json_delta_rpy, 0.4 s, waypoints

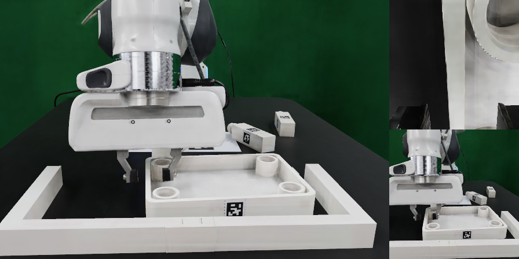R 542 -87 35, 23 1 -97, 0 100 1, 33. Camera 1004 -89 232, -95 13 -28, 13 99 1

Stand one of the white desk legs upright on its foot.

{"arm": {"position": {"x": -125.9, "y": 32.0, "z": 32.2}, "rotation": {"roll": 3.1, "pitch": 0.3, "yaw": -19.2}, "grip": 0.54}}
